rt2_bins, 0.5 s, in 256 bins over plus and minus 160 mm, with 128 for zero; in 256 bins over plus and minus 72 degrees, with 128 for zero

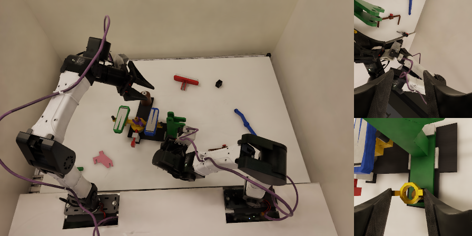R 213 5 70, 88 13 -46, -10 -89 -44, 47. L 306 67 322, 15 -79 -60, 32 -53 78, 46. Camera -169 -24 945, 51 -1 -86, -4 -100 -1

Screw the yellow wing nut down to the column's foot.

0 126 129 124 126 127 127 148 128 128 128 128 128 128 112
